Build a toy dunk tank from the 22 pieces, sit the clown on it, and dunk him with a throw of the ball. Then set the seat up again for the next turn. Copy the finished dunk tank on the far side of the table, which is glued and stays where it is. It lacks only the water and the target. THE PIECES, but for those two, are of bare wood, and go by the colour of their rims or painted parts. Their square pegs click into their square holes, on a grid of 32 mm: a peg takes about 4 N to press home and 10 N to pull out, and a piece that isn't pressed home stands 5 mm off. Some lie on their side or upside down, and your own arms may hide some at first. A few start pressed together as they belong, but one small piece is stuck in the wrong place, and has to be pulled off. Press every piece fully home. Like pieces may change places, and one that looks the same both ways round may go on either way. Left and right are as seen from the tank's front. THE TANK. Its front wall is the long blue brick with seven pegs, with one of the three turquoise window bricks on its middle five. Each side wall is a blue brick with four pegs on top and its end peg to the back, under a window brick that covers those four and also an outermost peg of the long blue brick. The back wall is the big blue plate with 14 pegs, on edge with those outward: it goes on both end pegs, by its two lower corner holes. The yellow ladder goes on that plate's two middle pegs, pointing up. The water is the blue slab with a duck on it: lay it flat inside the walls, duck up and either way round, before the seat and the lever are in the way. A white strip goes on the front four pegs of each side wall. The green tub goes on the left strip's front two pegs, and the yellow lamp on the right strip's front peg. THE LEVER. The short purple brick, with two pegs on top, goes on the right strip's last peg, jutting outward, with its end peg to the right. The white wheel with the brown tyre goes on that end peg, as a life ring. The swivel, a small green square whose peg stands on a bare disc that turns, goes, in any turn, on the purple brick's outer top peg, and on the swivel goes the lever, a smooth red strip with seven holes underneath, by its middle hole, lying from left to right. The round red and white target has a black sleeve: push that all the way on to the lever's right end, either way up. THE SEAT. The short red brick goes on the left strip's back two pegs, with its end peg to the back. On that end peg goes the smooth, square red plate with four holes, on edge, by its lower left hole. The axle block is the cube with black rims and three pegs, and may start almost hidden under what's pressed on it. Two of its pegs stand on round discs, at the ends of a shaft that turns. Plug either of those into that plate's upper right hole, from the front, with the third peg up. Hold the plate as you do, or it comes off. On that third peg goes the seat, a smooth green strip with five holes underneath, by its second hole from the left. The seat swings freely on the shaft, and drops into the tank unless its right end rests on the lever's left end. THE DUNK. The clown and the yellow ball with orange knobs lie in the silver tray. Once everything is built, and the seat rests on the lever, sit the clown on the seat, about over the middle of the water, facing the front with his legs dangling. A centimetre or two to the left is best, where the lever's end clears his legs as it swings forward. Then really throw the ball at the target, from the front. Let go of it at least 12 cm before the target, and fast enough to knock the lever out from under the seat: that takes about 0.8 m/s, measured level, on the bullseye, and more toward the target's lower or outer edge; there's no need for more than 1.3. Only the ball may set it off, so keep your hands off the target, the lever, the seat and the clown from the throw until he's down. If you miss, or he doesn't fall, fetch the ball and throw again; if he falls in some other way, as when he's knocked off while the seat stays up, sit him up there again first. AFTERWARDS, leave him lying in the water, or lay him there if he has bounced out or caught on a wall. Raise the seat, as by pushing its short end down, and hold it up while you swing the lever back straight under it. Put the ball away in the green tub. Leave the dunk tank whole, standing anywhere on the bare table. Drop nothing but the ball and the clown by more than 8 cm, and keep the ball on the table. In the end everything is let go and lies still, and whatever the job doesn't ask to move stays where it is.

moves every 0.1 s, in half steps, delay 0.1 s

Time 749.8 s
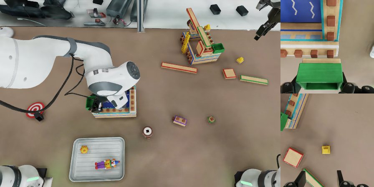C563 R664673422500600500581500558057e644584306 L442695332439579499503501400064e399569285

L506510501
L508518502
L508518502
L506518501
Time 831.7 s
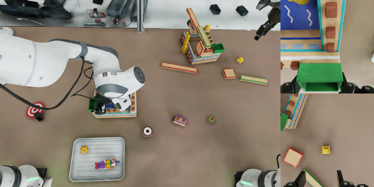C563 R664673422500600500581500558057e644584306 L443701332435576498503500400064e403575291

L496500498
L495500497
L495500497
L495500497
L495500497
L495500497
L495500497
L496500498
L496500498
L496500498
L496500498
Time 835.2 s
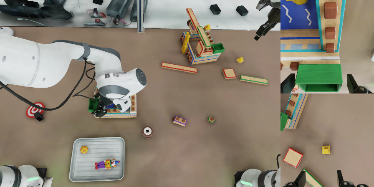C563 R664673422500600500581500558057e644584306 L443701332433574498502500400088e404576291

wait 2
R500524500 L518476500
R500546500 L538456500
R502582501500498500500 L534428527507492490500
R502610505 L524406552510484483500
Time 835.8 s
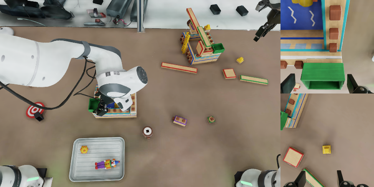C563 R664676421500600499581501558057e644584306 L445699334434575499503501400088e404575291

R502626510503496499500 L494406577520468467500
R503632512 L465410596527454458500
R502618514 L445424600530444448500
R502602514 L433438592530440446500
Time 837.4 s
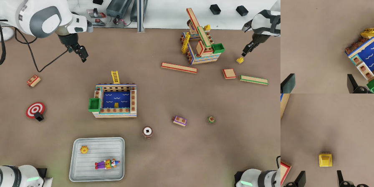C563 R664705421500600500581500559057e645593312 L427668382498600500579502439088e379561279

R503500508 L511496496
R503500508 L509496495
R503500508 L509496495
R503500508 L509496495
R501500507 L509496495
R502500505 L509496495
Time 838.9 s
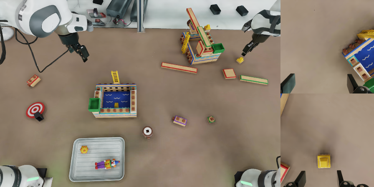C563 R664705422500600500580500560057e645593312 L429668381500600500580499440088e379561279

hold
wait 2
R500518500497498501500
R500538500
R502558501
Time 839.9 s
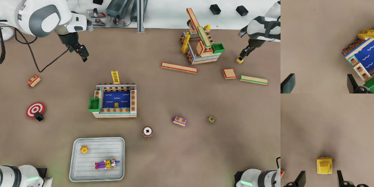C563 R664716421500600498580501560057e646599315 L429668381501600500580499440088e379560279

R502528510
R501520507
R501514507
R501514507
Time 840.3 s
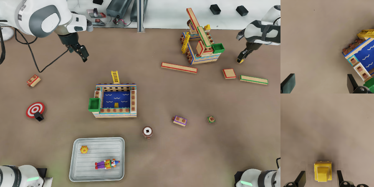C563 R664721421500600498580502560057e646602316 L428668381500600500580499440088e379560279

R501516507
R501518507
R501516507
R501512507
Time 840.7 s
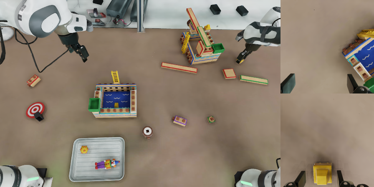C563 R664723422500600498580501560057e646603317 L428668381500600499580499440088e379560279

R501506507
R501502507
R501500507
R500500504
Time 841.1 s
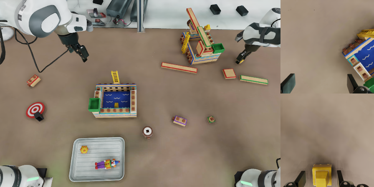C563 R664724422500600498580501560057e646604317 L428668381500600500580499440088e379560279

R500500504
hold
hold
R499500502502500501460
R499500502502500501460
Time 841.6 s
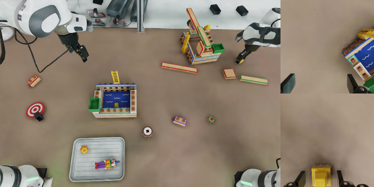C563 R664724422500600499580501560056e646604317 L428668381500600500580499440088e379560279

R499500502502500501460
R500500500502500501461
R500500500502500501469
R500502500502500501469
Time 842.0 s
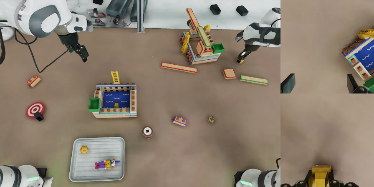C563 R664724422500600499580501561031e646604317 L428668381500600500580499440088e379560279

R500502500502500501469
hold
hold
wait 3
R500500496
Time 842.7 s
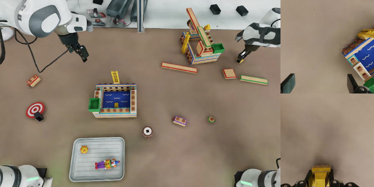C563 R664724423500600500579500561031e646604317 L428668381500600500580499440088e379560279

R500476496
R500454496
R491410491
R484370483499502502490
R465338467496506503490
R448324451495508502490
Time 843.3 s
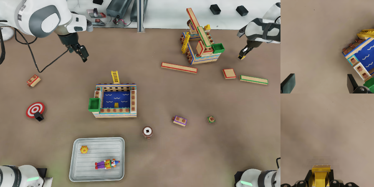C563 R664714425500600502579499561031e645599315 L428668381500600500580499440088e379560279

R418344427495514502490
R392370410494518499490
R367416394494520499490
R354452383494520499490
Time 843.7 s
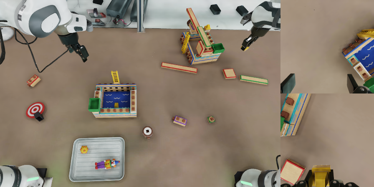C563 R653692421499600502582500558031e641585307 L428668381500600500580499440088e379560279

R351476380496520500490
R357488382498520499490
R361490384498522499490
R364486386498522499490
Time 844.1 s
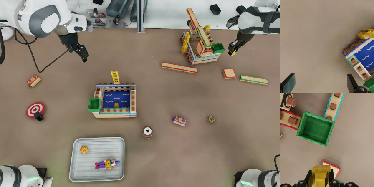C563 R628689407499600500586501551031e633574298 L428668381500600500580499440088e379560279

R367484389498524499490
R368482392501524498490
R369482395501524498490
R369482395501524498490
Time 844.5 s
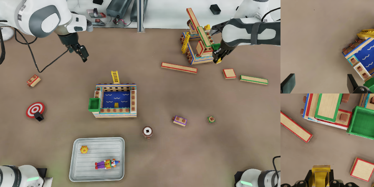C563 R605690394498600499590502544031e626568290 L428668381500600500580499440088e379560279

R371484398501524498490
R372484401501524498490
R374484402501524498490
R375484404502524496490
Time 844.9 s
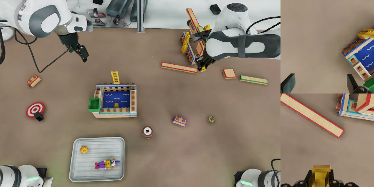C563 R582689380498600499594502535031e621565283 L428668381500600500580499440088e379560279

R376484407502524496490
R375486409502524496490
R374486411501524498490
R376486412501524498490
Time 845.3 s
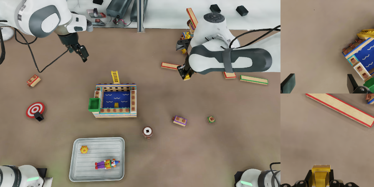C563 R559689367498600499596502526031e615564279 L428668381500600500580499440088e379560279

R377486414501522498490
R375488418502522496490
R371488422502522496490
R367490427501522498490
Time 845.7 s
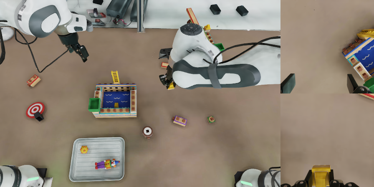C563 R538689352498600499598502518031e610564276 L428668381500600500580499440088e379560279

R361496429501520498490
R360500431499518497490
R359504432497518496490
R361506433497518496490
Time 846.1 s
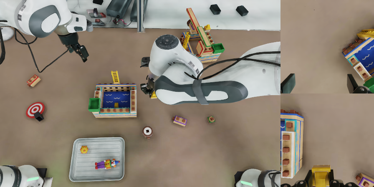C563 R516687339497600500599503511031e603566275 L428668381500600500580499440088e379560279

R376518445498516495490
R393530455498514495490
R432550476498510495490
R465564494498508495490
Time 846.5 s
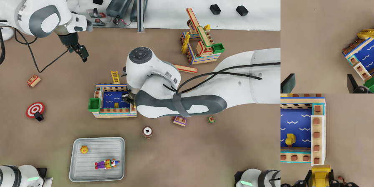C563 R497690328497600500600503506031e595571276 L428668381500600500580499440088e379560279

R489558508498508495490
R497546516500508496490
R498524514502508496490
R497508512503508499490
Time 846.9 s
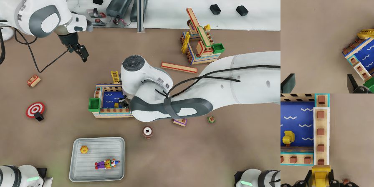C563 R495699327498600498600502506031e590576279 L428668381500600500580499440088e379560279

R497498510503506499490
R498496508503506499490
R501496507504506497490
R501496507504506497490
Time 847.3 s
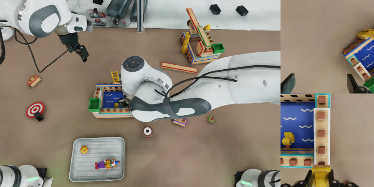C563 R494699328498600498600502505031e590576280 L428668381500600500580499440088e379560279

R501496507504506497490
R501496507502506496490
R499496506502506496490
R500498504501506498490
R503498504502506496490
R503500504
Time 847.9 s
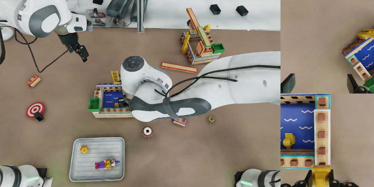C563 R494699328498600499600502505031e590576280 L428668381500600500580499440088e379560279

hold
hold
hold
R503498504
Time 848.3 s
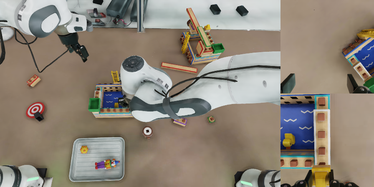C563 R494699328498600499600502504031e590576280 L428668381500600500580499440088e379560279

hold
hold
hold
hold
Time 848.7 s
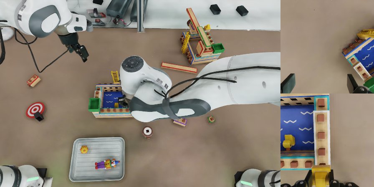C563 R494699329498600500600502503031e589576280 L428668381500600500580499440088e379560279

hold
hold
hold
hold
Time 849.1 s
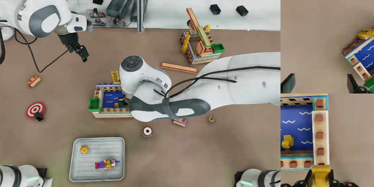C563 R494699329499600500600501502031e589576279 L428668381500600500580499440088e379560279

hold
R498506504
R496510509504500502490
R496508509
R495508506
R492504503
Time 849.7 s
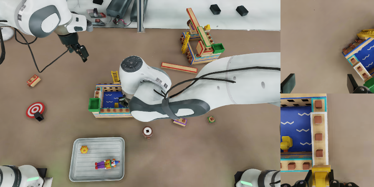C563 R495699329500600500600500502031e589577280 L428668381500600500580499440088e379560279

R492504503
R492506503
R492508503
R491510505
R492512503
R492512503
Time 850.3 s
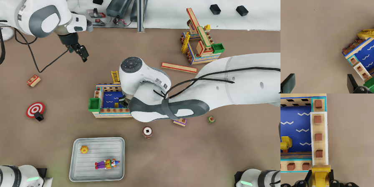C563 R495700329500600501600500502031e589577280 L428668381500600500580499440088e379560279

R495512502
R493508501
R491506500
R495504506
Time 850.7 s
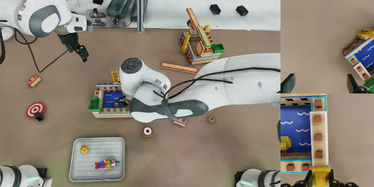C563 R495701329500600501600500502031e588577280 L428668381500600500580499440088e379560279

R501504512
R499504502
R497504488
R489504495
R482504505
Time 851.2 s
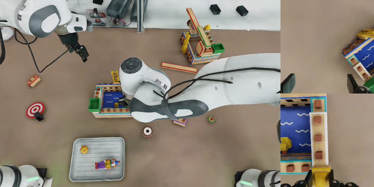C563 R495701329500600501600500502031e588577280 L428668381500600500580499440088e379560279

R495504511
R504506515
R504508506
R498510499
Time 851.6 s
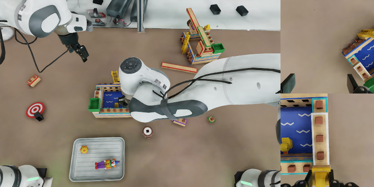C563 R494701330500600501600500502031e588578280 L428668381500600500580499440088e379560279

R498518495
R501524494499500502490
R501532494
R502540492497500501490
R504546491
R504554491
R504554491
R504554491
R504554491
R504554491
R502546492
R501540494
R500532496
R497524496499500502490
R497526496
R497526496
R497526496
R497526496
R497526496
R497526496
R497524496
R497526496
R497526496
R497524496
R497524496
R497526496
R497526496
R497504496
R497484496500498500490
R497484496
R497484496
R499486497
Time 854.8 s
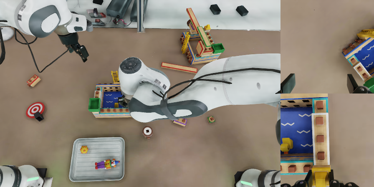C563 R494701330500600501600500502031e588578280 L428668381500600500580499440088e379560279

R501486498
R503492499
R503500499
R504506497
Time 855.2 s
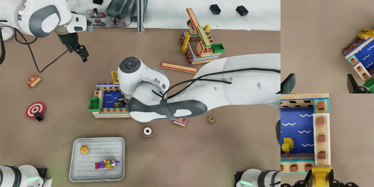C563 R494700330500600501600500502031e588578280 L428668381500600500580499440088e379560279

R504510497
R504512497
R504514495
R505512494
R505510494
R498508499
R494508504
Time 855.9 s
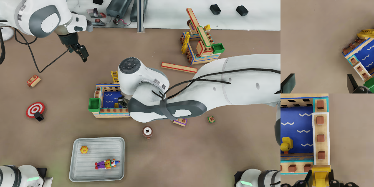C563 R494701330501600501600499502031e587578280 L428668381500600500580499440088e379560279

R505508504
R514506502
R507506495
R501506489
R497506488
R496506494
R495506502
R496506509
R499508506
